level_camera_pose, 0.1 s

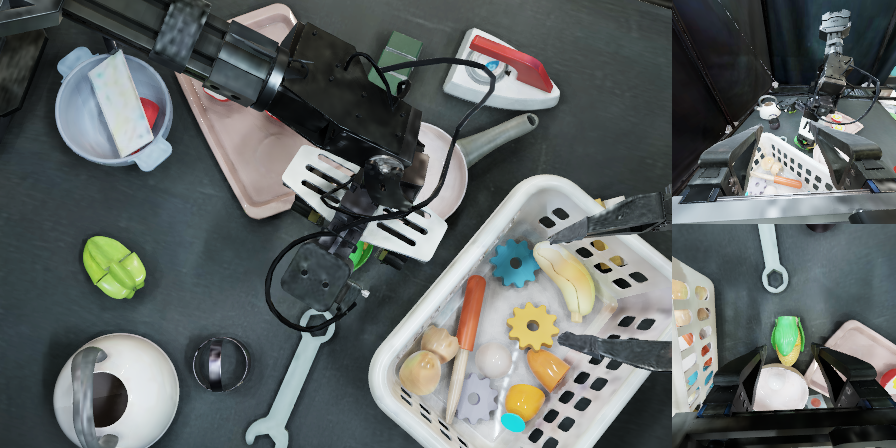R 17 711 93, -13 97 -22, -86 0 51, 61. L 169 505 28, -100 10 -1, 0 8 100, 62. Camera 756, 0 99 15, 100 0 0
R504678273487597478414500551061 L542626257400510499500508600062

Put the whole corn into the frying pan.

R504681272487597477414501551062 L542626257401510499500508600062
